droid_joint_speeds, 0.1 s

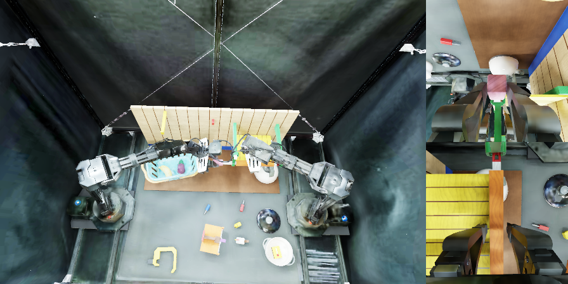R joints -30 5 1 -8 100 150, 188 -195 199, 0 -33 -94, -100 0 0, 29. L joints 28 9 5 -31 39 45, 187 -21 195, -1 -69 -73, 100 0 -1, 22. Camera -216 12 1228, 44 -1 -90, 2 -100 2

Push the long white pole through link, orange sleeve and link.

[0.03, 0.05, -0.27, 0.00, 0.22, -0.01, 0.53, -0.02, 0.00, 0.00, -0.01, 0.00, 0.01, 1.00]
